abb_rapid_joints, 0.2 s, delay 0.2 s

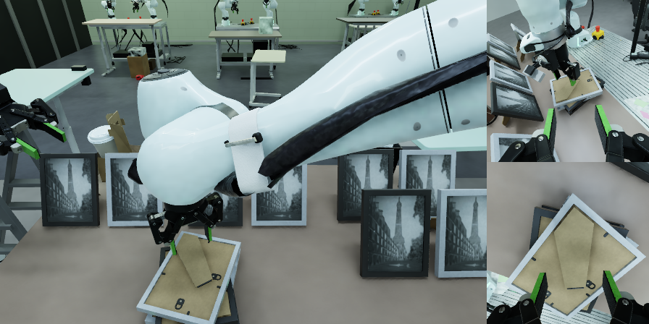R joints 51 21 9 -97 -2 117 37, 327 153 112, 0 0 -100, 46 -89 0, 72. L joints -20 2 49 -109 -45 56 148, 390 412 311, -34 -86 -37, -90 42 -15, 53. Camera -68 47 565, 84 0 -54, 0 -100 0
T_ROB_R: MoveAbsJ [50.8,21.2,9.1,-96.6,-2.3,117.1,36.5], vmax, fine, tool0;
T_ROB_R: g_MoveTo 71.6;
T_ROB_L: MoveAbsJ [-19.6,1.8,48.9,-109.3,-44.9,55.5,148.1], vmax, fine, tool0;
T_ROB_L: g_MoveTo 52.7;

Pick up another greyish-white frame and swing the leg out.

T_ROB_R: MoveAbsJ [50.5,24.7,9.2,-98.7,-2.9,122.1,37.2], vmax, fine, tool0;
T_ROB_R: g_MoveTo 72.1;
T_ROB_L: g_MoveTo 52.5;
